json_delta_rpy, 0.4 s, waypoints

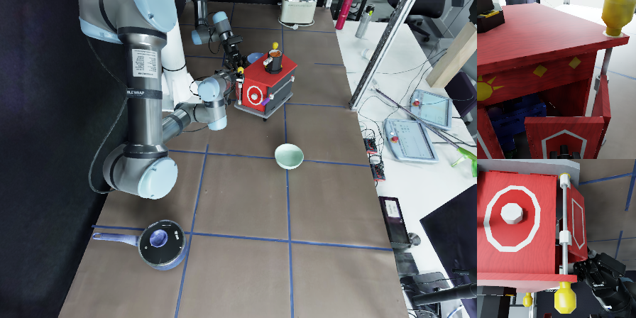R 328 -146 294, 26 88 -39, -96 28 0, 39. L 340 20 161, 41 -68 -61, -86 -51 0, 16. Camera 404 -1125 1024, -3 57 -82, 100 7 1

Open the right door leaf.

{"right": {"position": {"x": 0.0, "y": 0.0, "z": -0.2}}, "left": {"position": {"x": -8.6, "y": -5.1, "z": 0.5}, "rotation": {"roll": 0.1, "pitch": -0.1, "yaw": -3.8}, "grip": 0.00}}
